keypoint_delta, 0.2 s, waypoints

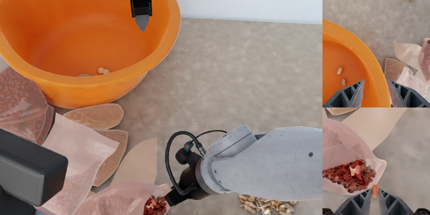R 34 780 294, -39 91 11, 75 25 61, 7. L -43 502 533, 0 100 0, 10 0 -100, 28. Camera 856, 0 83 55, 100 0 0

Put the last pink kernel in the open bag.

R481491484490493501477491495 L500500500500500496499499505
